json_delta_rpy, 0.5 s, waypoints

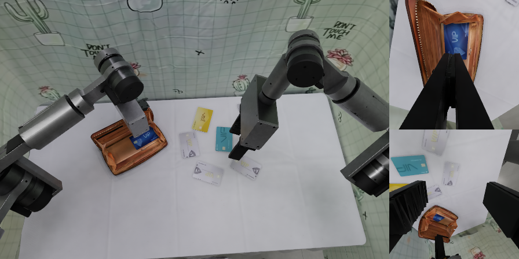R 420 -103 192, -23 28 -93, -94 16 29, 69. L 513 173 122, 0 5 -100, -86 -51 -3, 0. Camera 190 14 832, 39 -2 -92, -5 -100 0

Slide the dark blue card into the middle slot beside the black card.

{"right": {"position": {"x": 0.0, "y": 0.1, "z": -0.1}, "grip": 0.97}, "left": {"position": {"x": 2.8, "y": -5.5, "z": -39.6}, "rotation": {"roll": 0.3, "pitch": -0.2, "yaw": 0.4}}}
